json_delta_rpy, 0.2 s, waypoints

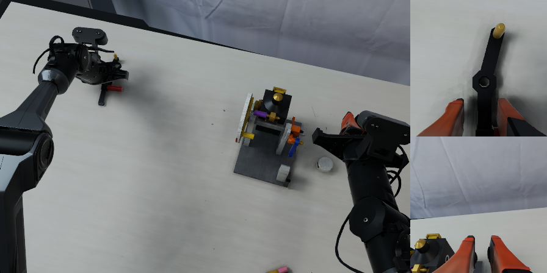R 448 -210 266, 92 13 -38, 4 -97 -22, 14. L 566 369 23, 39 3 -92, 11 -99 1, 29. Camera 68 -32 895, 41 10 -91, 25 -97 0

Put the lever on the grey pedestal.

{"right": {"position": {"x": 0.0, "y": 0.1, "z": 0.1}, "rotation": {"roll": 0.1, "pitch": 0.0, "yaw": 0.0}, "grip": 0.12}, "left": {"position": {"x": 1.1, "y": -2.8, "z": -5.9}, "rotation": {"roll": -1.0, "pitch": 0.1, "yaw": 0.3}, "grip": 0.30}}
